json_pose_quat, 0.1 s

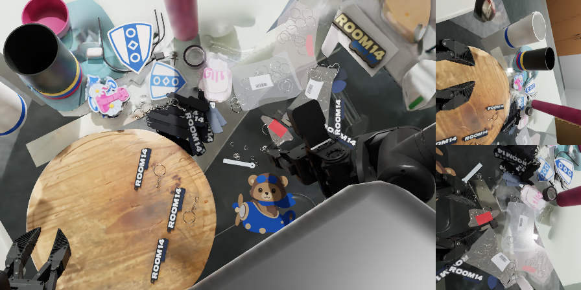R 254 -208 26, 50 -1 -87, -3 -100 0, 50. L 303 266 124, 63 -40 -67, -54 -84 0, 32. Camera 158 5 972, 16 -9 -98, -49 -87 0
{"right": {"position": [0.254, -0.208, 0.026], "rotation": [0.004, 0.966, -0.013, 0.258], "gripper": 0.050}, "left": {"position": [0.303, 0.266, 0.124], "rotation": [0.115, 0.876, -0.258, 0.391], "gripper": 0.032}}

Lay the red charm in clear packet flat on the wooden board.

{"right": {"position": [0.258, -0.206, 0.014], "rotation": [0.004, 0.966, -0.015, 0.259]}, "left": {"rotation": [0.116, 0.876, -0.258, 0.391], "gripper": 0.034}}
